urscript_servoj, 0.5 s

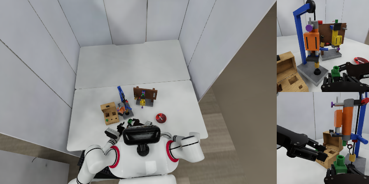R joints 13 110 -157 -67 -141 26 168, 308 72 100, 54 80 -26, 83 -56 0, 30. L joints 33 -97 136 113 -49 -3 39, 271 109 150, 76 -47 -45, -53 -85 0, 35. Camera -112 20 1326, 49 -3 -87, -10 -100 -2
servoj([0.2226, 1.9280, -2.7392, -1.1760, -2.4674, 0.4468, 2.9384]) # right
rq_move(136) # right
servoj([0.5755, -1.6886, 2.3823, 1.9673, -0.8620, -0.0475, 0.6870]) # left
rq_move(114) # left

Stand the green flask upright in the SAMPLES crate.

servoj([0.2246, 1.9390, -2.7469, -1.1981, -2.4744, 0.4203, 2.9203]) # right
rq_move(180) # right
rq_move(111) # left
